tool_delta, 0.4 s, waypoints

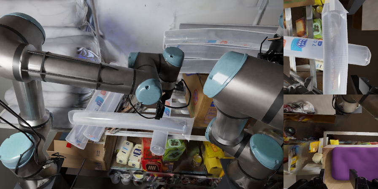R 562 423 646, 0 100 0, -100 0 5, 51. L 70 577 557, -13 99 8, -12 7 -99, 88. Camera 771, -1 65 76, 100 1 0

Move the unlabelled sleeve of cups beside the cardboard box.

R500500500500500500499 L502505605500502500500
